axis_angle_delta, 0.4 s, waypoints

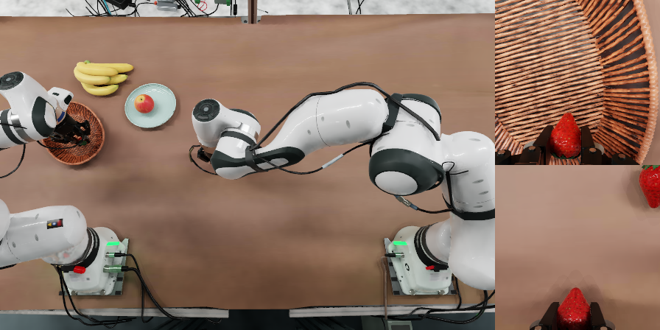R 292 124 34, -2 -1 -100, -1 -100 1, 30. L 380 630 42, -1 -1 -100, 42 -91 0, 28. Camera -81 16 1024, 35 1 -94, 0 -100 -1

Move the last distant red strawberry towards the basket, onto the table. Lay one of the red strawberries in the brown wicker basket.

right position: 0.7 0.5 -1.6; rotation: 0.10 -0.75 0.65 1.2; gripper: 0.0
left position: 0.8 0.8 -1.3; rotation: -0.09 -0.23 -0.97 1.1; gripper: 0.1
